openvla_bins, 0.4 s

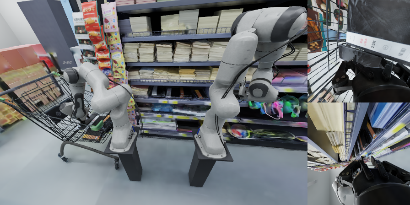R 535 -70 941, -62 -9 78, 29 90 33, 35. L -729 216 1237, 17 53 83, -1 84 -54, 86. Camera 689, -6 -81 -58

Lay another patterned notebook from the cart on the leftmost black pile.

128 128 128 128 128 128 102 128 129 130 136 130 129 251
